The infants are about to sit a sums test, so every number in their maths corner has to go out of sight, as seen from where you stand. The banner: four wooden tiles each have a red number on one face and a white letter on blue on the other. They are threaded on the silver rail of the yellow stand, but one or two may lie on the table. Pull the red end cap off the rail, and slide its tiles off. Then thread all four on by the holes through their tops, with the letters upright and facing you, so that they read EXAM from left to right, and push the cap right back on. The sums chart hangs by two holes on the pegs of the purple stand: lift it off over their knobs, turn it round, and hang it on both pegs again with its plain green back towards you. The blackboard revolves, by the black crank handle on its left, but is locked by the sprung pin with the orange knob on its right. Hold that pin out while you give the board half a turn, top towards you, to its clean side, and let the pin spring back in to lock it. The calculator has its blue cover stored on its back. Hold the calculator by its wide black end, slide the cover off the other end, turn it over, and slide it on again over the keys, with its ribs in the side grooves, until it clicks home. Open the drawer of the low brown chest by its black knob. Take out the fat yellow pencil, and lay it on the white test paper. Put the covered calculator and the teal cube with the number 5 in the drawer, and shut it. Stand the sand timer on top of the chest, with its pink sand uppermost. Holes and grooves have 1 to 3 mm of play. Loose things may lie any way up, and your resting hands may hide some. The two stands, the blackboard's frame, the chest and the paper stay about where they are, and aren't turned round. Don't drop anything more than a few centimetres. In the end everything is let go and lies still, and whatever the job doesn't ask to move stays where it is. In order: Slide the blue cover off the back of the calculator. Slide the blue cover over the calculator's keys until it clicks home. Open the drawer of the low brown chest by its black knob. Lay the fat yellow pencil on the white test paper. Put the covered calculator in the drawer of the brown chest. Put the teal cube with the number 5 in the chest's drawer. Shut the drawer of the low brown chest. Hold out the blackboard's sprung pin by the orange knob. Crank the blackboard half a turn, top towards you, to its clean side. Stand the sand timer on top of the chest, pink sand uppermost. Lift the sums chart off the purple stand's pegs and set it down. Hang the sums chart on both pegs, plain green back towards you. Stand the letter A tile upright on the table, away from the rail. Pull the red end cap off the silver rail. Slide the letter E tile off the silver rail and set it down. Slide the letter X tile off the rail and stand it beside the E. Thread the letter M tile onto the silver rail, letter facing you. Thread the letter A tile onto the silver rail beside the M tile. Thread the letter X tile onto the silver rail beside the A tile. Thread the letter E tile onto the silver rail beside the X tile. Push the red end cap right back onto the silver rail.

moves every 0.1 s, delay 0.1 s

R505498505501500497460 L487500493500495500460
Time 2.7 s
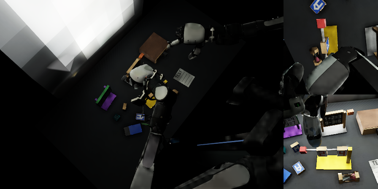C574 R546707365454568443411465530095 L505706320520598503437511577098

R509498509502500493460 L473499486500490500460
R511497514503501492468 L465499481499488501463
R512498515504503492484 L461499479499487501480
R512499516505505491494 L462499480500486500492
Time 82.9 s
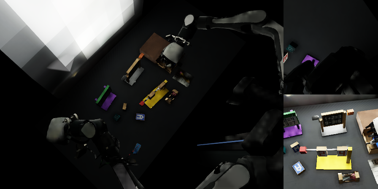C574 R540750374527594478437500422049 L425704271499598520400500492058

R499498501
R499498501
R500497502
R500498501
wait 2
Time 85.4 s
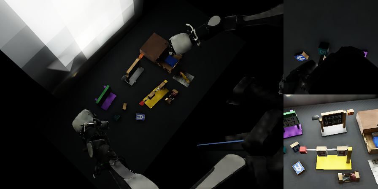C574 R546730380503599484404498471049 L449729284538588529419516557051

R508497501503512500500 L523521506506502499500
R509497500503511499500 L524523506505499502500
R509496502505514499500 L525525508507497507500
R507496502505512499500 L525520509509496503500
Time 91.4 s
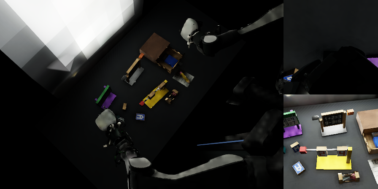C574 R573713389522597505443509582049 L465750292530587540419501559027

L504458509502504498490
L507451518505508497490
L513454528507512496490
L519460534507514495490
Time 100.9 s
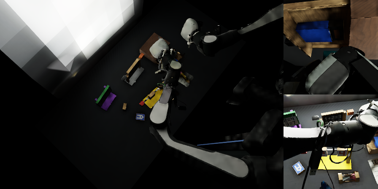C574 R573713389523597505444509582049 L535735382553572545430506571027

L522495508493493511490
L527492509494496508490
L523492508495497506490
L513494506497498503490
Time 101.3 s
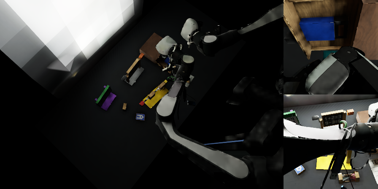C574 R573713389523597505444509582049 L542734383540582542425503566027

L505497504
hold
hold
hold
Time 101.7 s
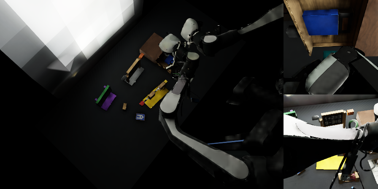C574 R573713389523597505444509582049 L544733384538583541424502565027

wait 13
R505498511498503507500 L501500500
R510495522497507513500 L501500500500499501490
R516492530496510514500 L502500501499498503490
R519491532496510514500 L504500503498498504490
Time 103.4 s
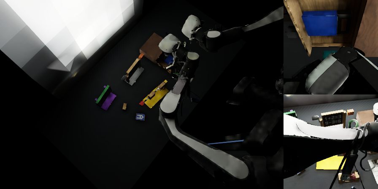C574 R573712393512599501446506584049 L543733384536584541423502564027

R515492528496510515500 L507509504498499503490
R513493525496510515500 L507518505498499503490
R508496515497507509500 L505515502
R506496511498505507500 L505518499
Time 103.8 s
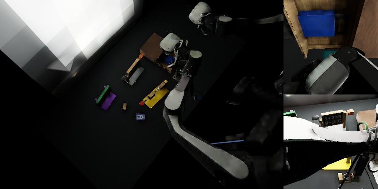C574 R578709402493600496456501590049 L543736386531586540422499562027

R504497509498505508500 L503517499
R503496510498505508500 L501517500
R504497509498504506500 L501514500
R503498506499503504500 L502509499
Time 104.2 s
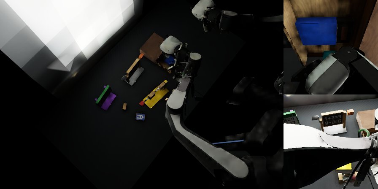C574 R579708406483598493461499592049 L544742386530587539421499562027

R502500502 L503507499
L503508500
L502509500
L501509500
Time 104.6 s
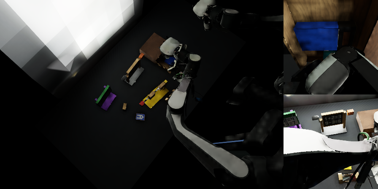C574 R579708407480598493463499593049 L544745386530587539421499562027

L502510499
L502507499
L502504500
L502502500
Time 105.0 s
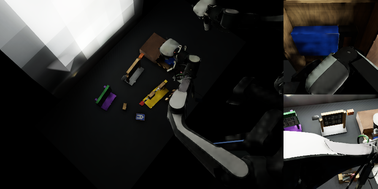C574 R579708407480598493463499593049 L544747386530587539421499562027

hold
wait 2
L501500500500500499515
L501500500500500500515
L500500500500500500511
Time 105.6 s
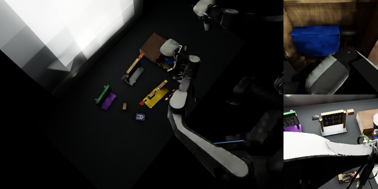C574 R579708407480598493463499593049 L544748386530587539422499562028

L500501500500500500506
L500500500500500500505
L500500500500500500505
L500500500500500500505
L499500500500500500505
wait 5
R496503495500492498484 L500486500
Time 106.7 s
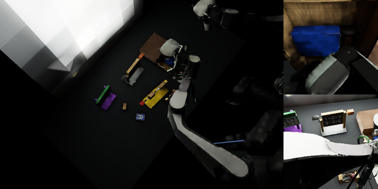C574 R579708407480598493463499593049 L544748386530587539422500562030

R492506490501484497484 L500472500
R489509486501480498490 L498461499
R490510485502480498500 L493457498500499500500
R495506490501488498500 L492473498
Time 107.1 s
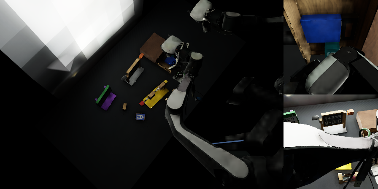C574 R576710403484598491445499583039 L545738385531587538422500563030

R496505492501490498500 L482481492499498500500
R495505492501488498500 L475485484497499501500
R494506491501487498500 L468485481497499501500
R494506490501487499500 L464485480497498502500
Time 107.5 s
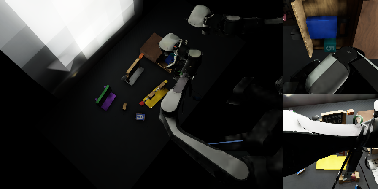C574 R573712400489599490430499572039 L539730380531589535422502563030

R494507490502486499500 L463484480497498502500
R495507490502486498500 L466486479497499501500
R495506490502487498500 L465487479498499501500
R494506490501487498500 L464487478498498502500
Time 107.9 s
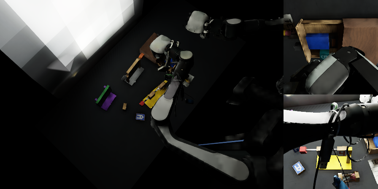C574 R571715396492599491420499559039 L528726374528591531422503562030

R494506490501486498500 L465488478498498502500
R494506490501486499500 L466488478498499501500
R495506490501486499500 L466488477497499501500
R495506490502487498500 L466488478498498502500
